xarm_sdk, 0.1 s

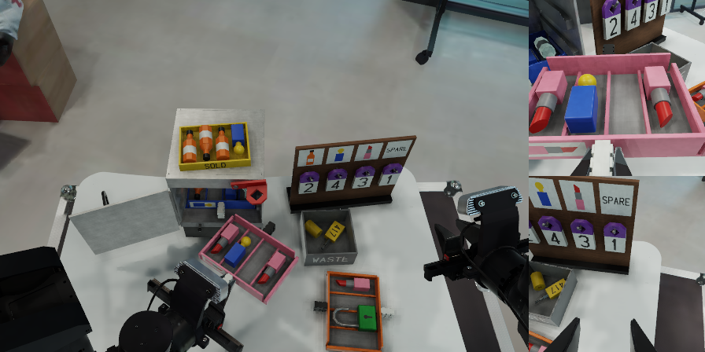R 272 -301 202, 84 18 -51, 21 -98 0, 31. L 232 38 118, 74 -59 -32, -62 -79 1, 12. Camera -28 -5 780, 57 -3 -82, -4 -100 1
right.set_servo_cartesian([271.7, -301.5, 202.2, 179.9, -59.7, 12.2])
right.set_gripper_position(305)
left.set_servo_cartesian([232.3, 37.9, 118.1, 177.9, -71.2, -36.0])
left.set_gripper_position(116)

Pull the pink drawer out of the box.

right.set_servo_cartesian([271.7, -301.5, 202.1, 179.9, -59.6, 12.1])
right.set_gripper_position(293)
left.set_servo_cartesian([230.9, 30.3, 121.0, 178.8, -73.0, -49.4])
left.set_gripper_position(0)
